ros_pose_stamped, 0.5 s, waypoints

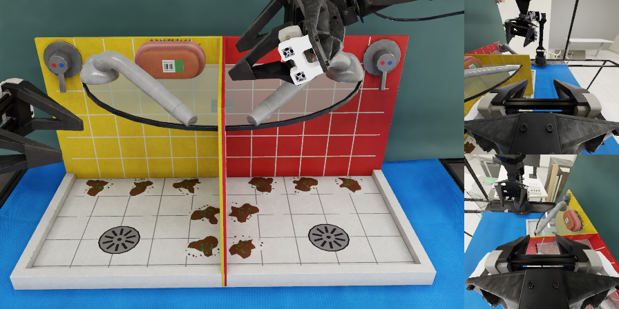R 95 -9 334, 18 88 -44, 98 -12 16, 62. L -5 179 283, -2 -99 -10, -100 1 2, 63. Camera -407 -1 508, 85 1 -52, 0 -100 0
right_pose: {position: {x: 0.0953, y: -0.0088, z: 0.3345}, orientation: {x: -0.606, y: -0.595, z: -0.436, w: 0.296}}
right_gripper: {position: 0.0621}
left_pose: {position: {x: -0.0049, y: 0.1793, z: 0.2829}, orientation: {x: 0.526, y: -0.524, z: 0.465, w: 0.482}}
left_gripper: {position: 0.0628}

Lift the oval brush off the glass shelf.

right_pose: {position: {x: 0.2200, y: 0.0815, z: 0.3378}, orientation: {x: -0.657, y: -0.662, z: -0.305, w: 0.191}}
right_gripper: {position: 0.0627}
